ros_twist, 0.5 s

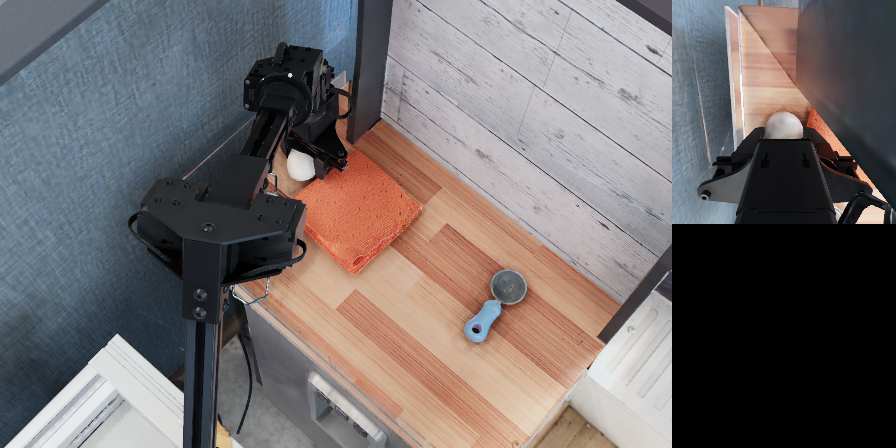R 338 208 21, 1 -1 -100, 5 -100 1, 34. Camera 12 -133 853, 31 29 -91, 68 -73 0

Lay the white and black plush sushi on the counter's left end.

twist: {linear: {x: 0.000, y: 0.000, z: -0.001}, angular: {x: 0.00, y: -0.01, z: 0.00}}
gripper: {position: 0.049}
